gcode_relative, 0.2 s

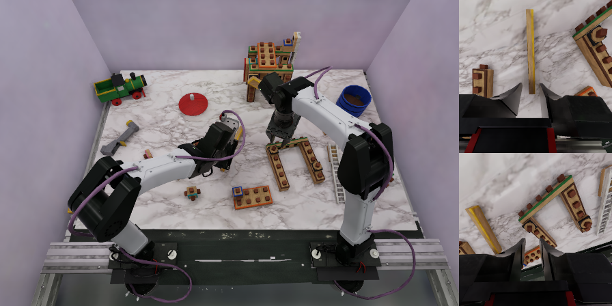R 349 -121 107, 20 -15 -97, -46 -89 4, 32. L 311 60 60, 60 -31 -73, -43 -90 4, 38. Camera -107 49 848, 48 -1 -88, -1 -100 0

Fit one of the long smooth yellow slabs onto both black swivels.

T1 G91 G1 X0.0 Y0.0 Z0.0 A0.0 B0.0 C0.0 S32.8
T2 G91 G1 X0.0 Y0.0 Z0.0 A0.0 B0.2 C-0.1 S38.2
